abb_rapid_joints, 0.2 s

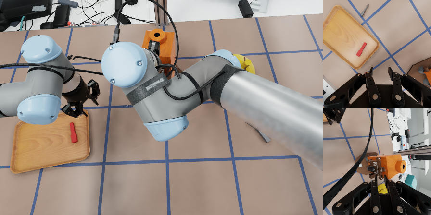R joints 124 -73 98 -144 -115 -47, 560 21 265, 57 -10 -81, 78 -25 58, 25. L joints -87 -97 -116 -57 91 -50, 485 265 138, -2 0 -100, 78 -62 -1, 52. Camera 166 -19 798, 42 4 -91, -3 -100 -5
T_ROB_R: MoveAbsJ [123.8,-73.3,98.3,-144.1,-115.3,-46.9], vmax, fine, tool0;
T_ROB_R: g_MoveTo 24.5;
T_ROB_L: MoveAbsJ [-87.4,-96.7,-115.8,-56.9,90.7,-49.6], vmax, fine, tool0;
T_ROB_L: g_MoveTo 52.4;

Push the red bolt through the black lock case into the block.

T_ROB_R: MoveAbsJ [123.2,-73.3,96.4,-140.8,-114.1,-51.8], vmax, fine, tool0;
T_ROB_R: g_MoveTo 24.4;
T_ROB_L: MoveAbsJ [-85.3,-95.5,-119.2,-54.7,90.6,-42.1], vmax, fine, tool0;
